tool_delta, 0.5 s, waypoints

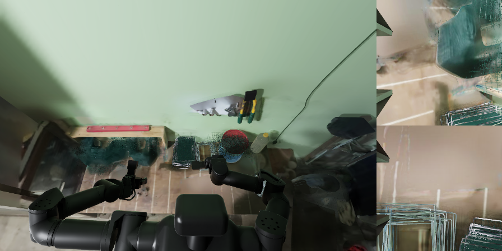R 132 1206 343, 0 100 1, -7 -1 100, 69. L -309 1154 283, 7 91 42, 99 -1 -14, 70. Camera 1329, -1 87 49, 100 1 0

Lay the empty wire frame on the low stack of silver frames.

R483442485501500500501 L500500500500500500501
